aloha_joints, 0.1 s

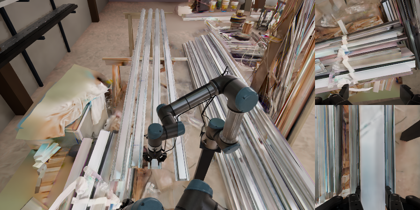R joints 126 -84 105 -112 -90 -70, 341 27 940, 1 0 -100, -96 -27 -1, 42. L joints 72 -127 112 -103 -82 -15, 369 434 1175, 48 -1 -88, 2 100 -1, 88. Camera 167 571 1920, 21 -72 -67, -96 -29 1
[1.253, -2.219, 1.959, -1.791, -1.440, -0.270, 1.00, 2.193, -1.459, 1.830, -1.950, -1.576, -1.222, 0.48]

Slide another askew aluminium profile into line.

[1.253, -2.219, 1.959, -1.791, -1.440, -0.270, 1.00, 2.208, -1.450, 1.825, -1.949, -1.570, -1.207, 0.02]
